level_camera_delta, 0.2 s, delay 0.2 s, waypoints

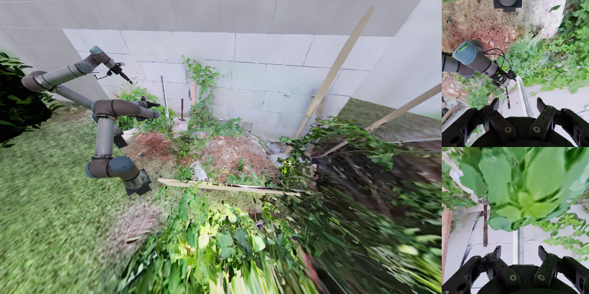R -752 721 1414, 26 41 87, -96 0 29, 86. L -887 457 1354, 36 88 30, -65 1 76, 88. Camera 998, 0 71 70, 100 0 0

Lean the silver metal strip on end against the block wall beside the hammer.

R499498498502500500501 L500500500500500500501
